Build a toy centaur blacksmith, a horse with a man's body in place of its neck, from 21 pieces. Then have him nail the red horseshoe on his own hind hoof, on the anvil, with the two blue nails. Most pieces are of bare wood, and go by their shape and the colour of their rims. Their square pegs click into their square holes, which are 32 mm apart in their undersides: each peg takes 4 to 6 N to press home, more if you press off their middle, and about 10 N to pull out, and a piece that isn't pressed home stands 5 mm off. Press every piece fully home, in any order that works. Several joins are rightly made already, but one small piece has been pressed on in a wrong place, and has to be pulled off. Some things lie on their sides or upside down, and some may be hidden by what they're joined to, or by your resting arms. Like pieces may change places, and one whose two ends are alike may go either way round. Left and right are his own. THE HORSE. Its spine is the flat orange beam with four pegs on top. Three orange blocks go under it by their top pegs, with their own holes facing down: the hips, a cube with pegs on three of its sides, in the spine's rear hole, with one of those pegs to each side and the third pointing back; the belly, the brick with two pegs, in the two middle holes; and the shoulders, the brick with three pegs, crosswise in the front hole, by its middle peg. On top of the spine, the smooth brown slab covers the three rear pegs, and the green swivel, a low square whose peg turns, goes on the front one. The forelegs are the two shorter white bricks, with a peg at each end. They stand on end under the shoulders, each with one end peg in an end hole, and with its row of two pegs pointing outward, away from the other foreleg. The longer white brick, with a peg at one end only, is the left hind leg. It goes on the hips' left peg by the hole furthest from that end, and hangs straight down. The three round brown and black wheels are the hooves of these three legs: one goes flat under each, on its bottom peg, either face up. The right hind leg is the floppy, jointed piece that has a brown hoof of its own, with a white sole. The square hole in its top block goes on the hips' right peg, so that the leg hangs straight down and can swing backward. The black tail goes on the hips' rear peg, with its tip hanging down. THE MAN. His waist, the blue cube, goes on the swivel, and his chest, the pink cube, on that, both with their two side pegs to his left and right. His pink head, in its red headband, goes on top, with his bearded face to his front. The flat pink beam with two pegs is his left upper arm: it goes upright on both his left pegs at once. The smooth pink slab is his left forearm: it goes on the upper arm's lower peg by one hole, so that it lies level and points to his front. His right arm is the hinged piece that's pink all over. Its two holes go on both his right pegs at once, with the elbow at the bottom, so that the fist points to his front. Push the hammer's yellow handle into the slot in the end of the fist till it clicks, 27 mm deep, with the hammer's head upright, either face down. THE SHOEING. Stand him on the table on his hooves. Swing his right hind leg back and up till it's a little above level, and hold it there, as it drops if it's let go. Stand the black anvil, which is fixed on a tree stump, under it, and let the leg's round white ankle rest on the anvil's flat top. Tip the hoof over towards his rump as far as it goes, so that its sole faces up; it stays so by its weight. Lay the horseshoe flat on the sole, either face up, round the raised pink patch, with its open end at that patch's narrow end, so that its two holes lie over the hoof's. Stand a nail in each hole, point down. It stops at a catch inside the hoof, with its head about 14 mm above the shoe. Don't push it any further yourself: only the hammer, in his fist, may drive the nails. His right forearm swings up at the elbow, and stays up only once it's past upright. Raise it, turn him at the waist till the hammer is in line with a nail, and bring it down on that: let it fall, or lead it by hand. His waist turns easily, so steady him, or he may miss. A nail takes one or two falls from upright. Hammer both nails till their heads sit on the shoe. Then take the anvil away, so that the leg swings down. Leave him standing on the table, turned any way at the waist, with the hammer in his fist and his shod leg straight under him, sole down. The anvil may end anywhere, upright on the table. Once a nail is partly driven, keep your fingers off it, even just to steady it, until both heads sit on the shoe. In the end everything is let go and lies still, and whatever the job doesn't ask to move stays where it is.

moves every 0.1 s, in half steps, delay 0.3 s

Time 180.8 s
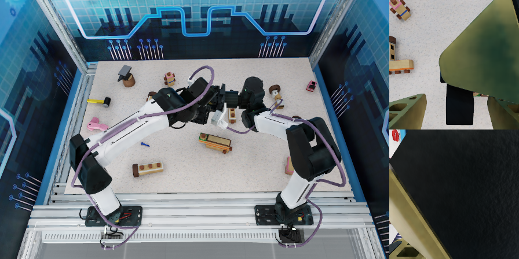C561 R494666373400495503505401488025 L497677370508580560596510473058

R500504500 L502506499
L500506500
L500506500
L500506500
L500506500
L501506497
L501504497
L500504500
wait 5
L502502499497500499460
L502502499499500498460
L500500500500500500462
L499498498500500500481
L501496497500500500487
L501496497500500500487
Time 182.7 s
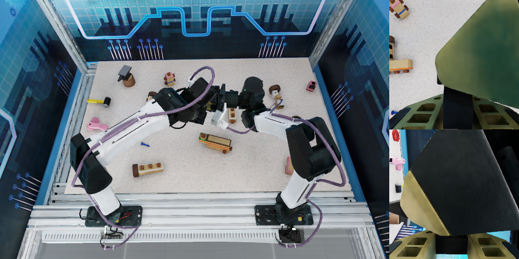C561 R494666373400495503505401488025 L497678370508580559595510472016

L499496498500500500487
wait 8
L500496500
hold
L500496500
L500496500
L500496500
L500496500
L500496500
L500496500
L500494500
L500496500
L500496500
L500496500
L500496500
L500496500
L500496500
L500496500
L500496500
R500500500500500500530 L500496500
R500500500500500500530 L500496500
R500500500500500500520
L497504499
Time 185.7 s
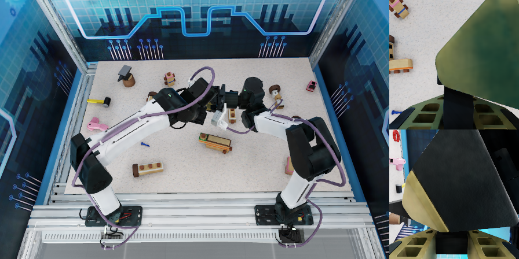C561 R494666373400495503505401489029 L497678370508581559595511472013

L496504498
L496504498
L496504498
L496504498
R529500501 L474508507497496507490
R557502499 L450514515494490513490
R558506498494508494500 L425520524491486520490
R552498500490516492500 L410522529489484524490
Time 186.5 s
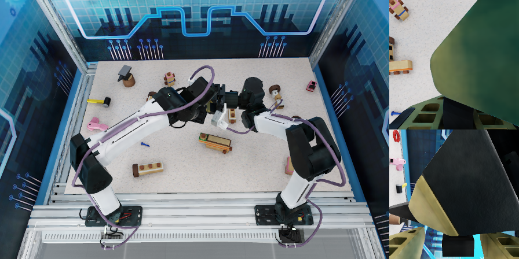C561 R494666373400495503505401489053 L498677370509580559595510472013

R533486493492516491500 L417520527490486525490
R520492494488520489500 L417522527490488528490
R515508505480528484500 L417524527488488529490
R513518509476530482500 L415524526488488529490
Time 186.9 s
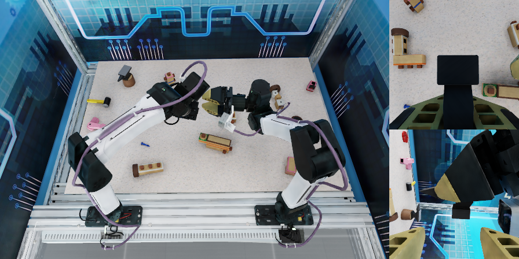C561 R501669372400498506502400494053 L488679374499583556597515479013

R509522506476532482500 L409522528488488529490
R507522503477532479500 L407522526487488532490
R508522502477530479500 L412520526486490530490
R512522504477530479500 L412520526486490530490
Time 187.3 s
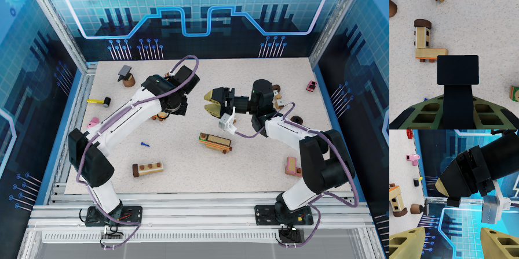C561 R502670372401504514496400501053 L475682378486585551596524487013

R512522504477532479500 L408520523484490531490
R511520502480530480500 L409518521484490531490
R512516500480532480500 L407520522484488531490
R514516500478532481500 L404520521483488532490
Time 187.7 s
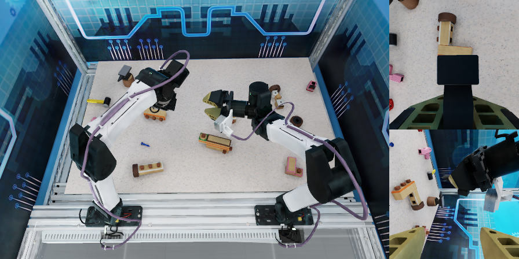C561 R502674372404516525487402513053 L463684384473585545594533493013

R515510502479532482500 L412518518484490531490
R517512504475534480500 L414516517483490530490
R517512504473538480500 L417516515483490530490
R514506503472542478500 L439512508486494523490
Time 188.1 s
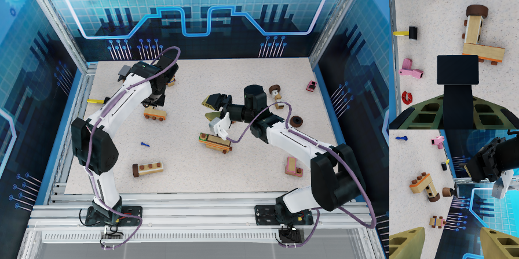C561 R501678371410528534479405525053 L450687388460583538590544499013

R515498505472544478500 L460508500489498519490
R519494507472546478500 L479504492491502513490
R521498508472548478500 L486502493492504510490
R523504507472548478500 L486504493492504510490
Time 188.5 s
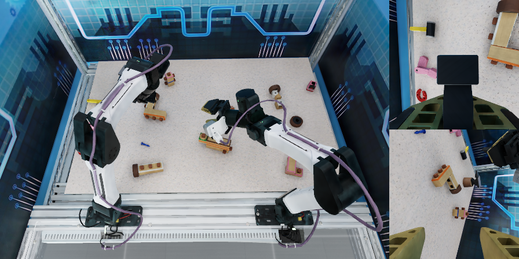C561 R501686370420545540472413542053 L439689392450581531586552503013

R524510504470548476500 L486504493492502510490
R522518505469548474500 L486504493494502509490
R522524505467548474500 L487504491494502509490
R524524501468548473500 L487504491493502507490
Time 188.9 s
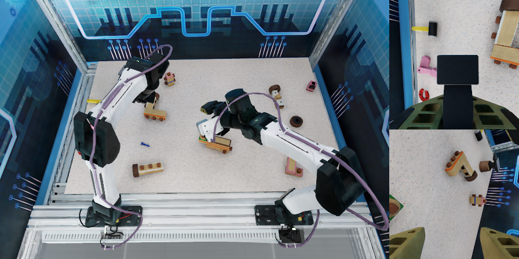C561 R501688370434560546471424558053 L439689392449580531585553502013

R526522500468548473500 L487504491493502507490
R527520497468548473500 L487504491493502507490
R527520497468548473500 L487504491493502507490
R527522494470548472500 L487504491493502507490
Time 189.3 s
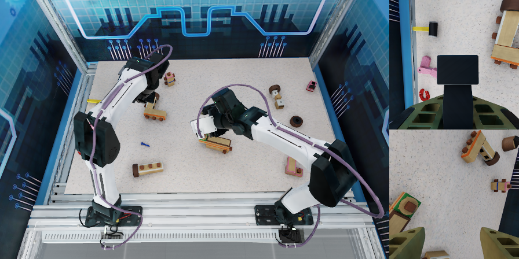C561 R502693370451575546474438574053 L439689392449580531585553502013

R528522492469546470500 L488504493493502507490
R528522489469546470500 L488504493494500506490
R530522488469546470500 L492504495496500505490
R532520484469546470500 L493504497
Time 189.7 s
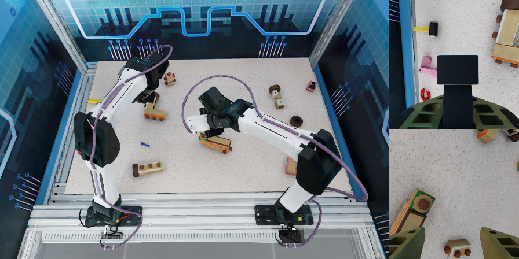C561 R502699370470587540482453587053 L438689392449580531584554501013

R531520482468546468500 L493506497
R531520482470544467500 L493506497
R534520478468544466500 L493506497
R536520475467542464500 L496506498
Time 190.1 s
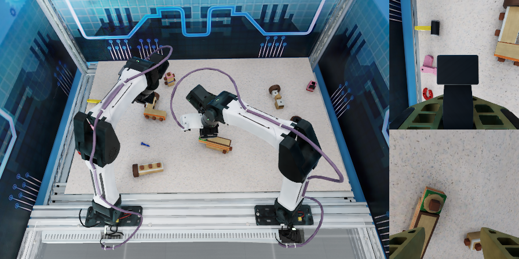C561 R503704370488595530494469595053 L438689391448580530584555500013

R537516472467542464500 L496506498
R538514471467540464500 L496506498
R537512469468538466500 L496506498
R535502470476530473500 L496506498
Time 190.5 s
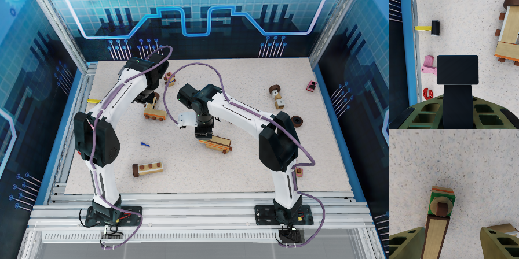C561 R503710369504599516509484598053 L438689391447579530583555500013

R535500470482522479500 L496506498
R535498473484516482500 L496506498
R529500479486514485500 L499506498
R527506483486514485500 L499506498
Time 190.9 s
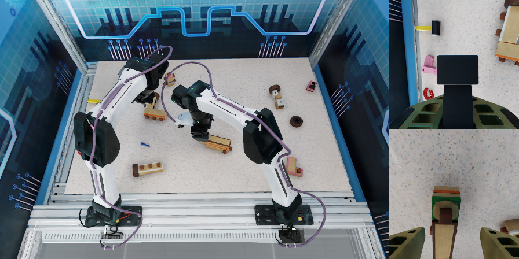C561 R505714368517599504522492597053 L438689391447579530583555500013

R525506484487512487500 L499506498
R524500485488510489500 L499504498
R523494488489508490500 L499504498
R523490488490508492500 L501504497
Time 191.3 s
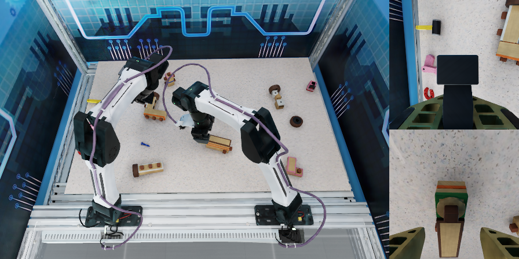C561 R507716367521598500526495596053 L437689391447579530583556500013

R521490489492508491500 L501504497
R521490489492506491500 L501504497
R521490489492506491500 L501504497
R522490490492506491500 L502504499
R522490490492506491500 L502504499
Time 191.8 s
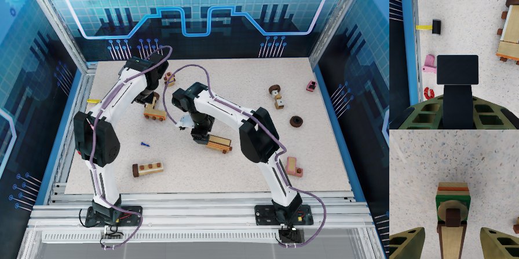C561 R507717366521598498528495596053 L437689391447579530583556500013

R522490490492506491500 L502504499
R522490490492506491500 L500504500
R522490490492506491500 L502504499
R521490489493504493500
R517494489493504493500
R515496493495502496500
R511496495
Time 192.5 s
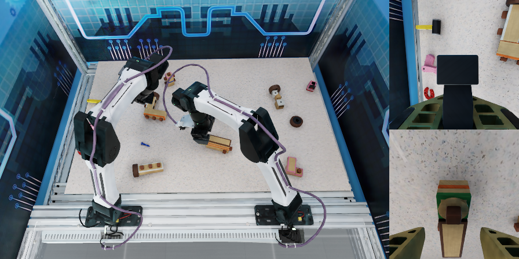C561 R507717366523597497528496596053 L437689391447579530583556500013

R509498496
R509498496
R509498496
R509498496
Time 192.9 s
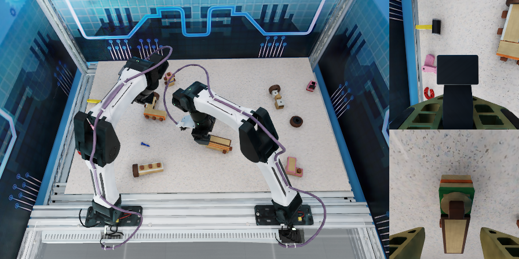C561 R508716365524597496529497596053 L437689391447579529583556500013

R509498496
R509498496
R508498497
R505498497
R503498498
hold
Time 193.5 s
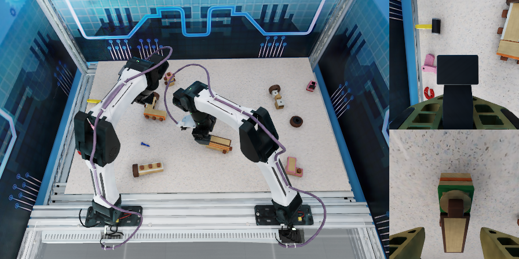C561 R509716365524597495529497596053 L437690391447579529583556499013

hold
R506512498499502498523
R511524498499502498523
R515536497498502497512
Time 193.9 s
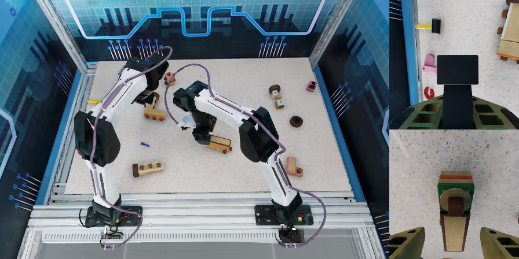C561 R509716365525597495530498596053 L437690391447579529583556499013

R512542504
R499528513505502504500
R494528513509500506500
R493526514509500506500
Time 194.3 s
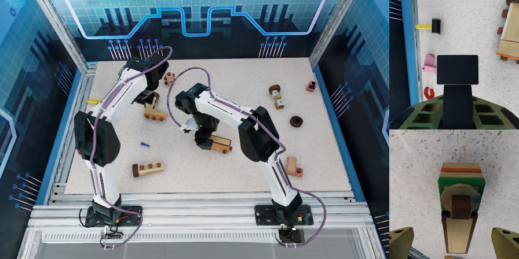C561 R513720363528595491530500595075 L437690391447579529583556499013

R495530510508500505500
R491518515509500506500
R491516515509500506500
R493518514509500506500
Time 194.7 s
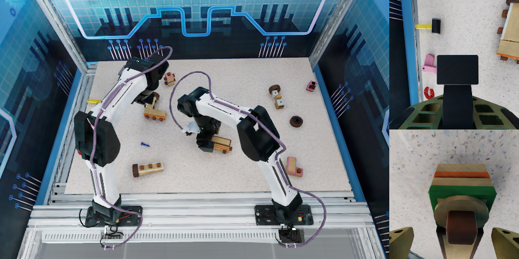C561 R514724362529595490531501595075 L437690391447579529583556499013

R495522510507498507500
R495522510507498507500
R494516513509498506500
R491508515509498506500
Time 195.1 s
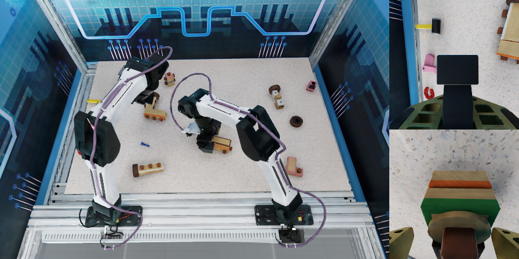C561 R514726363529595490531501595075 L437690391447579529583556499013

R490502514509498506500
R490500514509498506500
R491500513507498507500
R491500513507498507500
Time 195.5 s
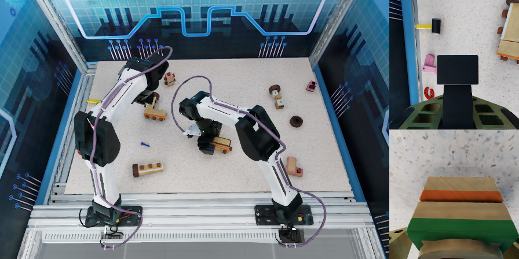C561 R515729362529595490532501595075 L437690391447579529583556499013

R490500511506498506500
R490500511508498505500
R490500511508498505500
R490500511508498505500
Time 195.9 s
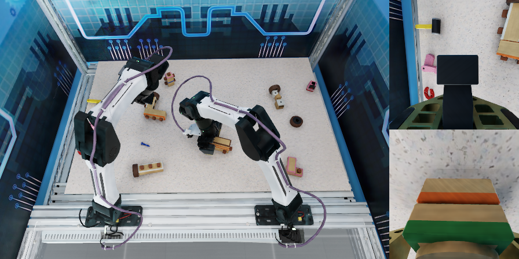C561 R515729363529595490532500595075 L437690391447579529583556499013

R490500511506498506500
R490500511506498506500
R491498508506498506500
R493498507506498506500
R493498507505498504500
R493498507505498504500
R493496507505498504500
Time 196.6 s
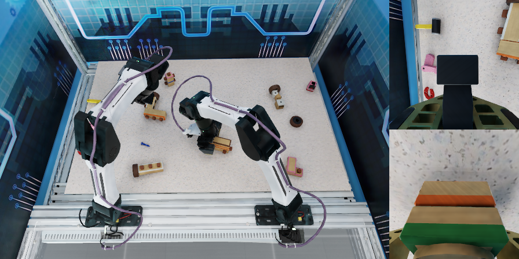C561 R515729363528596490532500595075 L437690391447579529583556499013

R493496507505498504500
R493496507505498504500
R493496507505498504500
R493496507505498504500
R493496507505498504500
R494496506505498504500
R495496503
R498496501
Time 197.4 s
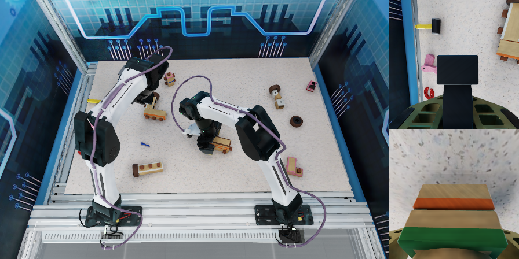C561 R514730363527596491532500595075 L437690391447579529583556499013

R500494500
R501492502
R500492500
R500492500
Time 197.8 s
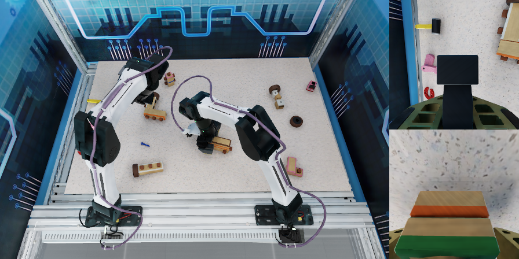C561 R514730364526596492532499595075 L437690391447579529583556499013

R500492500501498502460
R501492502501498502460
R500492500501498502462
R500492500501498502482
R500492500501498502487
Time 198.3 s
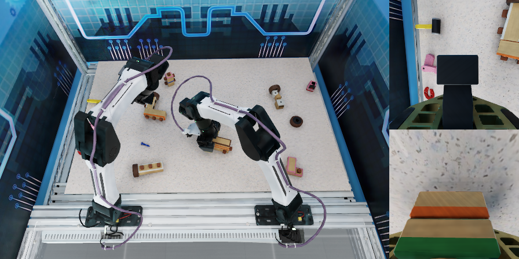C561 R514730364526596492532499595047 L437690391447579529583556499013

R500492500501498502487
R500492500501498502487
R500492500
R500492500
R500492500
R500492500
R500494500
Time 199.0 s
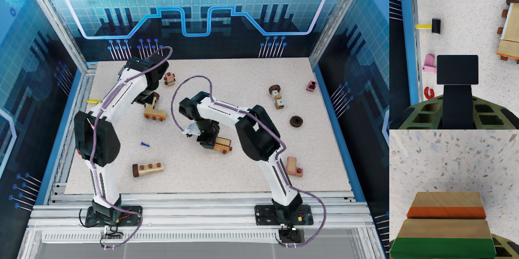C561 R514730364526596492532499595031 L437690391447579529583556499013

R502496499
hold
hold
hold
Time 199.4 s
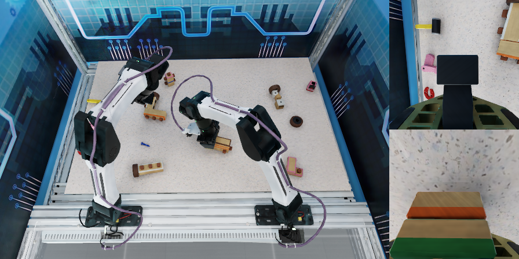C561 R514729364526596493531499595031 L437690391447579529583556499013

hold
R500470500
R500442500
R501418502499510503490
R504402502499520506490
R512426500495532508490
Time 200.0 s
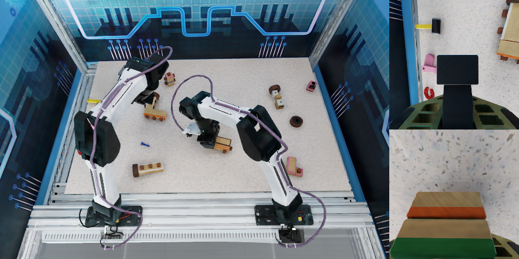C561 R514729364525596493531499595031 L437690391447579529583556499013

R518458498494544509490
R518484498490552511490
R510494501490556511490
R506494501490556514490
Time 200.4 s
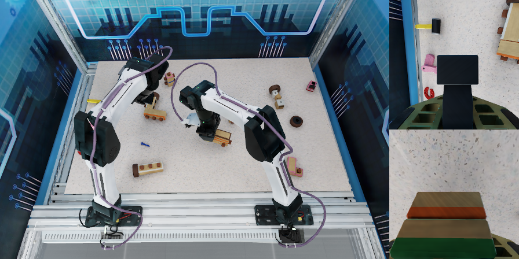C561 R513717367519598494538498593031 L437690391447579529583556499013

R501494502491558515490
R499494506492558517490
R497494509493558519490
R493494514494558520490 L525504487500508500490
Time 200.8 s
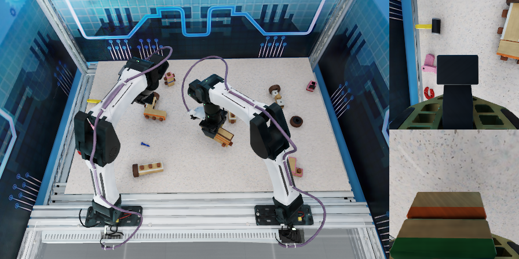C561 R516716368511599488558504581031 L437690391447579529583556499013

R490494518494558520490 L549510473500516500490
R489494519493554519490 L569510463502524499490
R487494518495548518490 L583498463508528495490
R488494515494544516490 L581484467513526491490
